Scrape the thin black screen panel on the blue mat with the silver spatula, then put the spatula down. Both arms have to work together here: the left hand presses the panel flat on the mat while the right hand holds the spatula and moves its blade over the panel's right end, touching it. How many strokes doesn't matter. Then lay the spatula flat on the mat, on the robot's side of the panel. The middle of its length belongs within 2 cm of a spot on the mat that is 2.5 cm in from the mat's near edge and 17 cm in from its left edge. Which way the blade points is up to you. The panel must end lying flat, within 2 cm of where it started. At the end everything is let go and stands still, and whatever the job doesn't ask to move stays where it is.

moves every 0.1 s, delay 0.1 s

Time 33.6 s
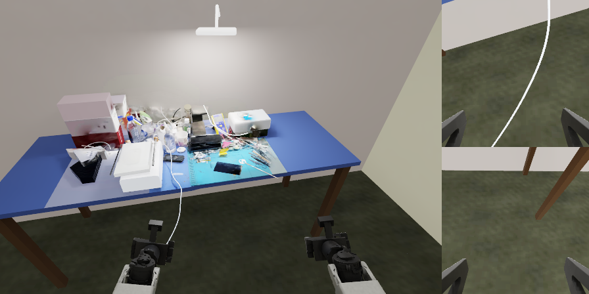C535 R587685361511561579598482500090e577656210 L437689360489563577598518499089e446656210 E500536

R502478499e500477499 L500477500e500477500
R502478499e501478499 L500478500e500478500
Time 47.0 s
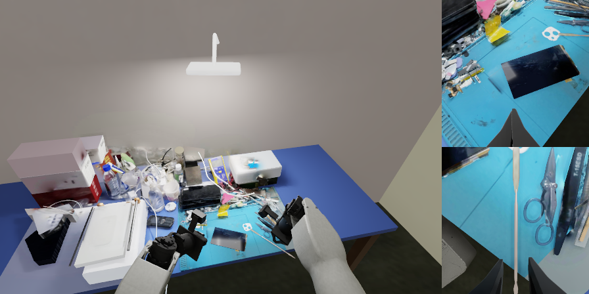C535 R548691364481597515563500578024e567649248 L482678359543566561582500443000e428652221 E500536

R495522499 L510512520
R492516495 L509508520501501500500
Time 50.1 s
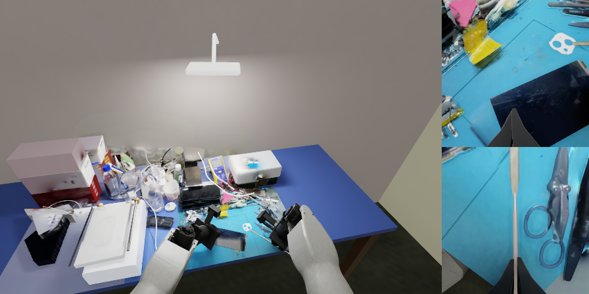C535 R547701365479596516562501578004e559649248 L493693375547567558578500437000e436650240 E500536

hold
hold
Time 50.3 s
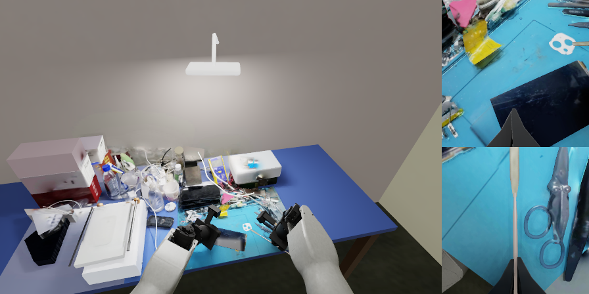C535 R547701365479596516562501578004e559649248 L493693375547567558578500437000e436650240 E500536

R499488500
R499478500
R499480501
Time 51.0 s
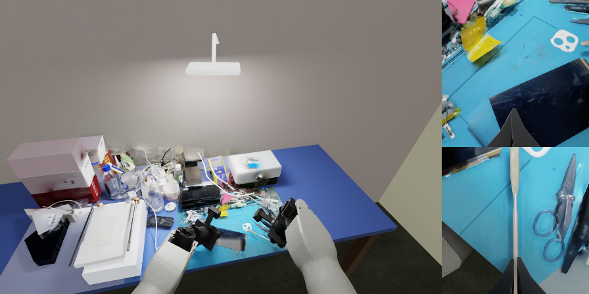C535 R545695364483598511553500585004e563648250 L493696375547567558578500437000e437650240 E500536

R503492505499490495497 L501505501
R503493503498490494497 L501504500
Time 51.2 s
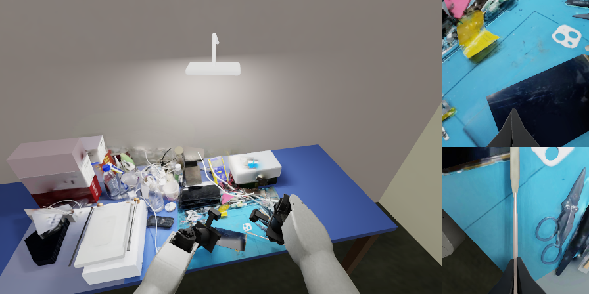C535 R544694365487599508543498590004e565647253 L493698375547567557578499437000e437650240 E500536

R500493501497486493497 L501504500
R500496500498490495497 L501503500
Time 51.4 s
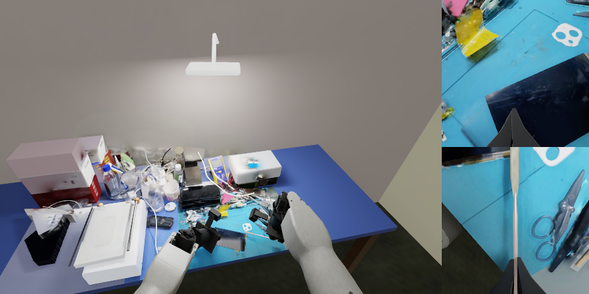C535 R544693365491599505536498593004e567646255 L493699375547567557578499437000e437650240 E500536

R501492504499490494497 L500503500
R501493503498485492497e516490516 L500504499
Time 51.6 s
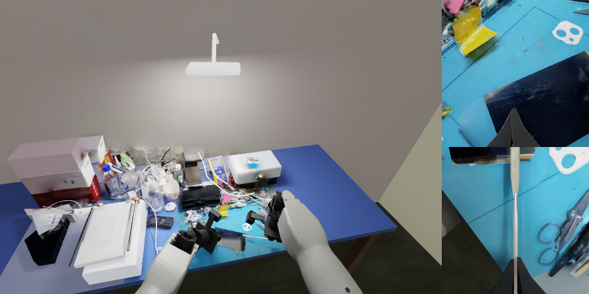C535 R544693365494600503528499596004e568645257 L494699375547567557578499437000e438650240 E500536

R498491503497482491497e518488519 L500506498
R502489505497483491497 L500508497
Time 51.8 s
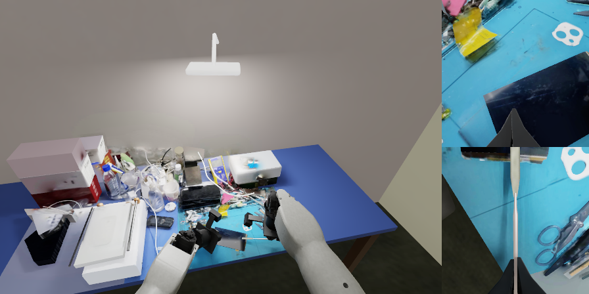C535 R542692364500600501516499599004e570643259 L494699375548566558578500437000e438650240 E500536

R506491506499491494497 L499506497
R504494504 L499504497
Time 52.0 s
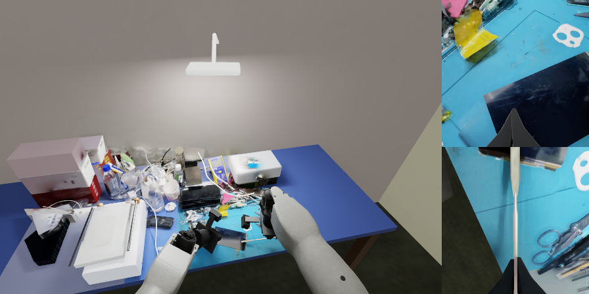C535 R542691365505600499505500600004e572642262 L494699376548566558578500437000e438650240 E500536

R502498500 L499504497
R502500498 L499504497
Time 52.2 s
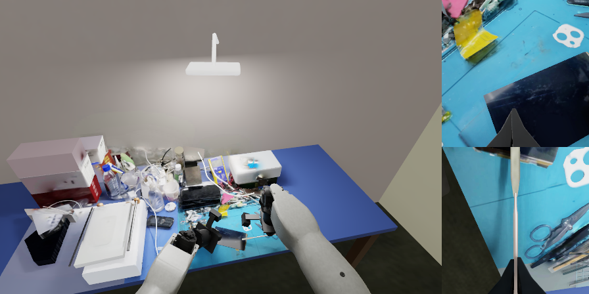C535 R542689367506600500504500600004e573641264 L494699376548566559578500437000e438650240 E500536

R502500498 L499505497
R502499499 L499504497
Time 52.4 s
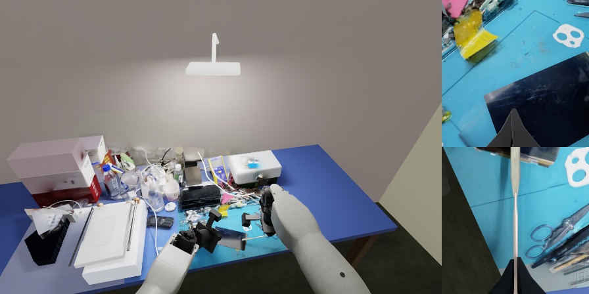C535 R543689366506600500504500600004e573641263 L494699376548566559578500437000e438650240 E500536

L499503497
L499503498
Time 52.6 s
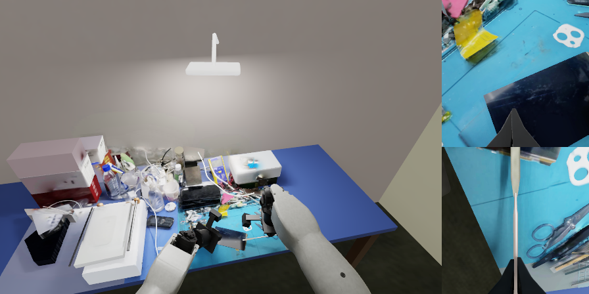C535 R543690366506600499505500600004e573641263 L494699376548566559578500437000e438650240 E500536

L499503498
L499503498
L499502498
L499502498
L499502498
L499502498
L499501498
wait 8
R498504501
R497510503
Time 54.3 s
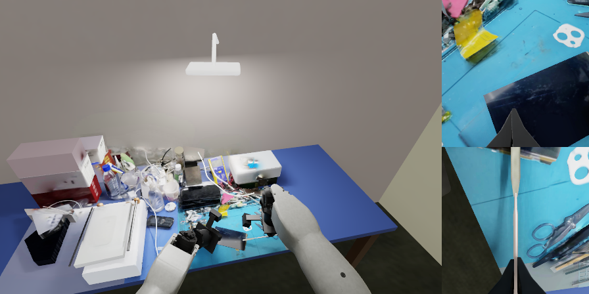C535 R543690366506600499505500600004e573641263 L494700376547566559578500437000e438650240 E500536

R492508503
R487502501
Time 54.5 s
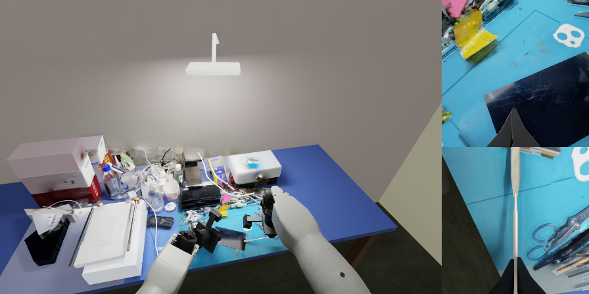C535 R544693366507600499505501600004e573641263 L494700376547566559578500437000e438650240 E500536

R482499501e497496505
R482499502e499495507
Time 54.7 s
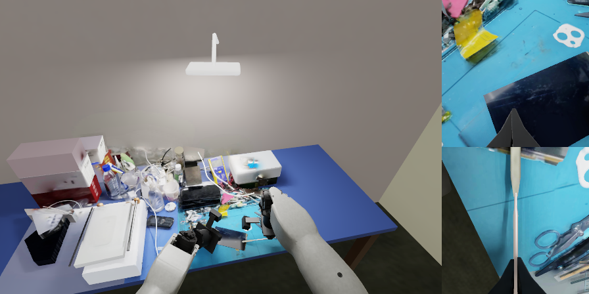C535 R543693366507600498505501600004e572641263 L494700376547566559578500437000e438650240 E500536

R486498504
R490497505 L500501498
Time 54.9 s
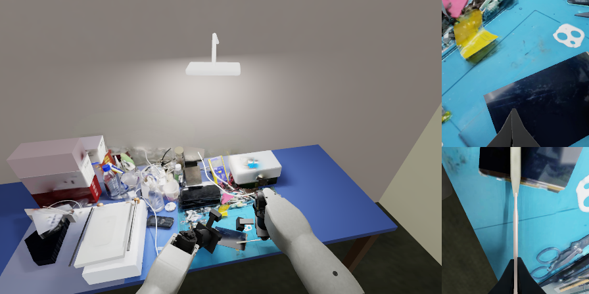C535 R537694365506600498504502600004e571640265 L494700376547566559578500437000e438650240 E500536

R497498503
R504499502
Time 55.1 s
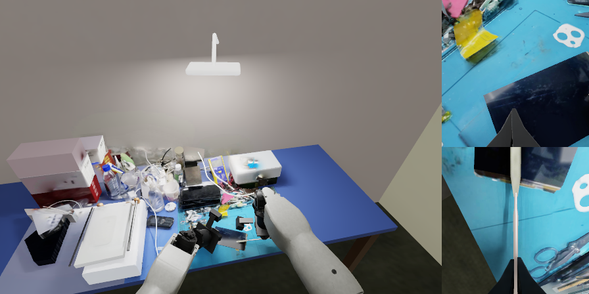C535 R538694366507600498505502600004e571640265 L494700376547566559578500437000e438650240 E500536

R508500501
R510500501e515497502
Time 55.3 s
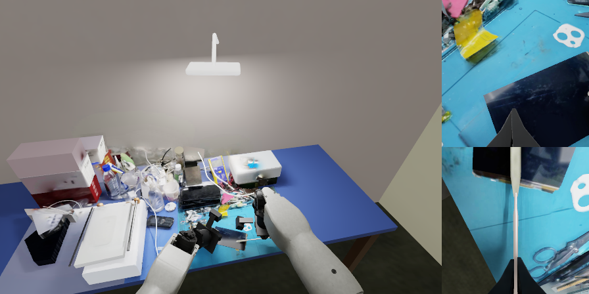C535 R538694366507600498505501600004e571640265 L494700376547566559578500437000e438650240 E500536

R513501501e518496502
R517500502
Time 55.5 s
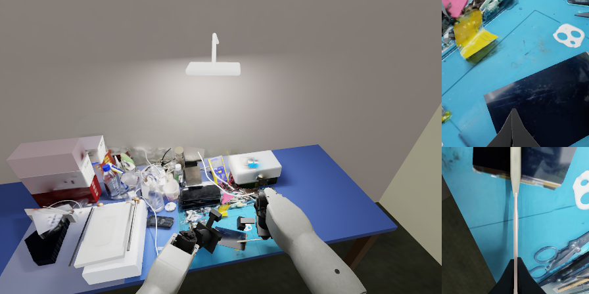C535 R539695366506600498504502600004e574640265 L494700376547566559578500437000e438650240 E500536

R506498503
R493499503
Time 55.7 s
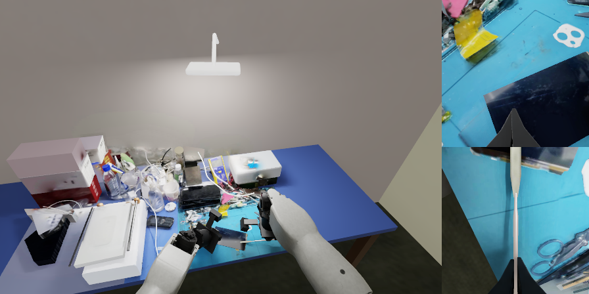C535 R542695366507600498505502600004e576640265 L494700376547566559578500437000e438650240 E500536

R486499502
R483499502e498495507
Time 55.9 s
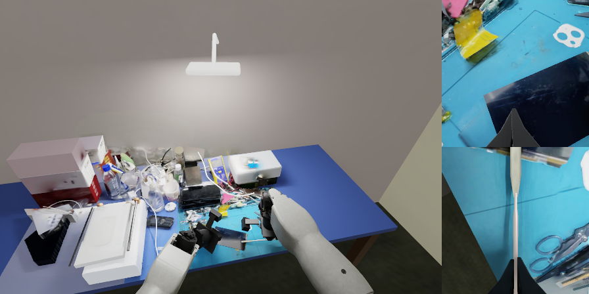C535 R542696366507600498505502600004e576640265 L494700376547566559578500437000e438650240 E500536

R483499502e499494507
R487498503
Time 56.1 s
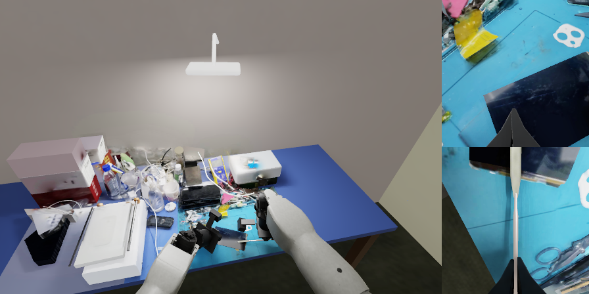C535 R538696366507600498504502600004e575639266 L494700376547566559578500437000e438650240 E500536

R499497505
R506498503
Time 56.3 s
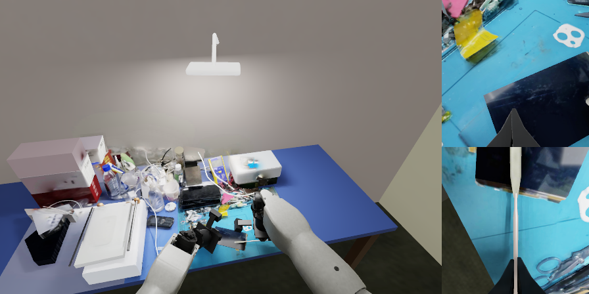C535 R536696366506600498504502600004e575639267 L494700376547566559578500437000e438650240 E500536

R510499502
R511500502e514496502
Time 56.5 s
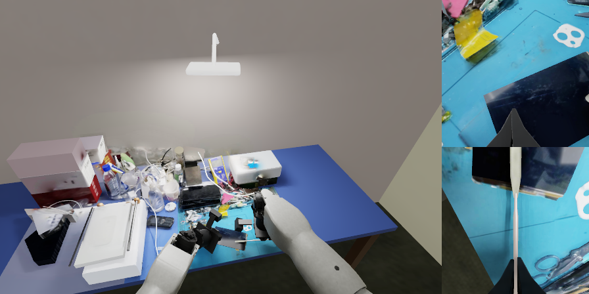C535 R537696366506600498505502600004e575639267 L494700376547566559578500437000e438650240 E500536

R511500502e516495503
R512500502
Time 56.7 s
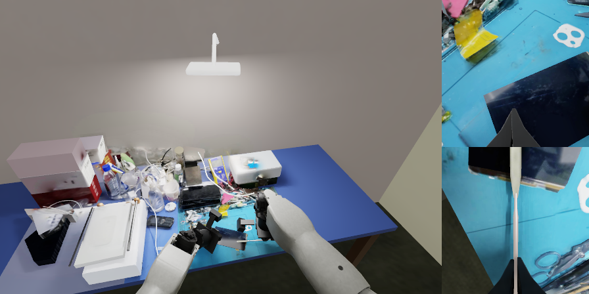C535 R539697366506600498505501600004e577638267 L494700376547566559578500437000e438650240 E500536

R509498503
R507498502
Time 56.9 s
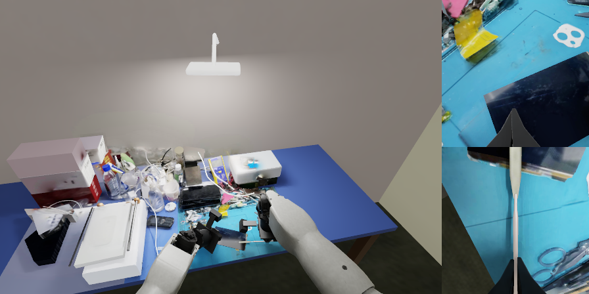C535 R541698366506600498505502600004e580638267 L494700376547566559578500437000e438650240 E500536

R507498502
R507498502e511495503
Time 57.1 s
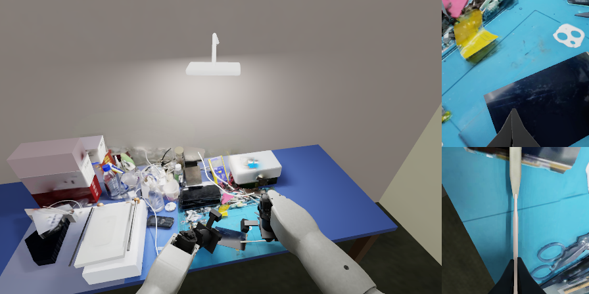C535 R543697366507600498505502600004e581638267 L494700376547566559578500437000e438650240 E500536

R505498502e510495503
R504498502
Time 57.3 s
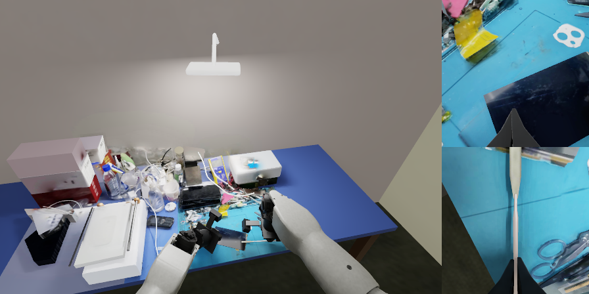C535 R543698366506600498505501600004e582638267 L494700376547566559578500437000e438650240 E500536

R501497503
R499497503
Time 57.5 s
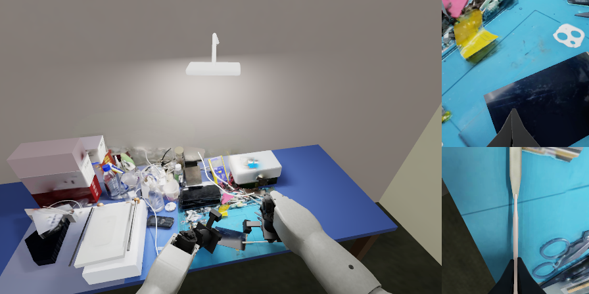C535 R544698365506600498504502600004e584637267 L494700376547566559578500437000e438650240 E500536

R499497502
R499497501
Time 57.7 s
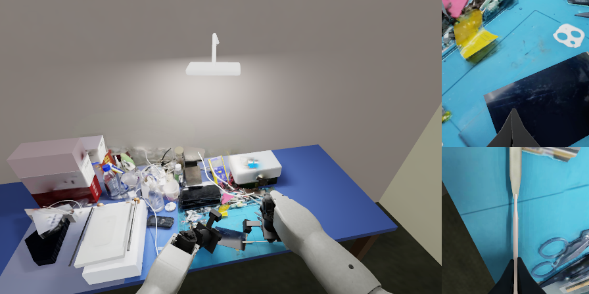C535 R544698366506600498505502600004e584637267 L494700376547566559578500437000e438650240 E500536

hold
hold
